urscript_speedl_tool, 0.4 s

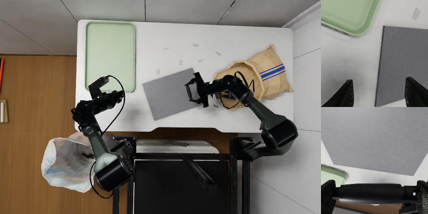R 201 981 108, -59 81 -7, 31 15 -94, 71. L -135 939 80, 42 85 31, 76 -52 39, 44. Camera 1116, 6 100 4, 100 -6 0

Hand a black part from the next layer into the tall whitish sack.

speedl(in_tool([-0.085, -0.029, 0.042, -0.01, -0.24, -0.25]), a=5) # right
rq_move(179) # right
speedl(in_tool([-0.060, 0.126, 0.046, -0.23, -0.07, 0.24]), a=5) # left
rq_move(142) # left
